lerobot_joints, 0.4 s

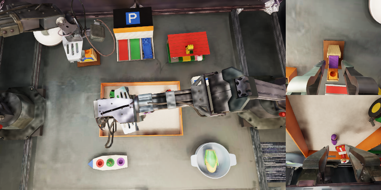R joints 3 52 -41 -4 107 -10, -13 -5 54, 10 -47 -88, 98 22 -1, 40. L joints 40 4 28 2 59 34, 220 222 72, 0 -1 -100, 99 11 0, 33. Camera -108 -17 725, 22 1 -98, -4 -100 -2
{"right_j1.pos": 3.4, "right_j2.pos": 51.7, "right_j3.pos": -41.5, "right_j4.pos": -3.7, "right_j5.pos": 107.4, "right_j6.pos": -9.8, "right_grip.pos": 63, "left_j1.pos": 40.3, "left_j2.pos": 4.3, "left_j3.pos": 27.6, "left_j4.pos": 2.1, "left_j5.pos": 59.0, "left_j6.pos": 34.3, "left_grip.pos": 52}

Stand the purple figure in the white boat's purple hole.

{"right_j1.pos": 4.5, "right_j2.pos": 52.0, "right_j3.pos": -42.4, "right_j4.pos": -4.4, "right_j5.pos": 109.2, "right_j6.pos": -9.7, "right_grip.pos": 64, "left_j1.pos": 40.3, "left_j2.pos": 4.3, "left_j3.pos": 27.6, "left_j4.pos": 2.1, "left_j5.pos": 59.0, "left_j6.pos": 34.3, "left_grip.pos": 53}
